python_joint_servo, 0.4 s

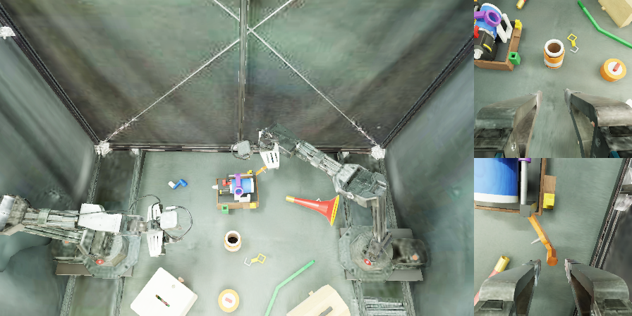R joints -41 26 -19 0 83 -50, 314 -103 149, 1 1 -100, 98 18 1, 27. L joints -3 -43 47 10 45 -17, 15 189 228, 9 -64 -76, -99 -16 2, 25. Camera -229 12 1245, 45 0 -89, 2 -100 1
right.servo_j([-0.711, 0.451, -0.337, 0.001, 1.440, -0.878])
right.gripper.move(0.027)
left.servo_j([-0.053, -0.747, 0.819, 0.173, 0.793, -0.294])
left.gripper.move(0.025)

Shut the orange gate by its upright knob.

right.servo_j([-0.713, 0.457, -0.279, 0.001, 1.380, -0.880])
right.gripper.move(0.014)
